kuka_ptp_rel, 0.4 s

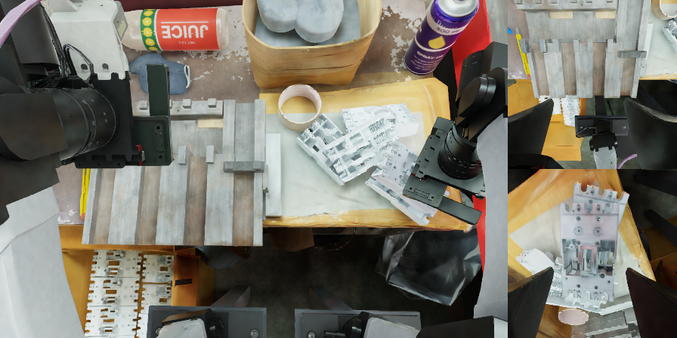R joints -17 96 80 -78 14 102, 276 -231 134, -13 -22 -97, -88 48 0, 87. L joints 11 86 111 -88 4 10, 275 187 312, 45 1 -89, 0 -100 -1, 87. Camera 144 8 706, 23 7 -97, 1 -100 -7

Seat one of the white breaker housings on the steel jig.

R: PTP_REL {A1 0.43, A2 0.91, A3 -3.63, A4 3.73, A5 -0.40, A6 0.43}
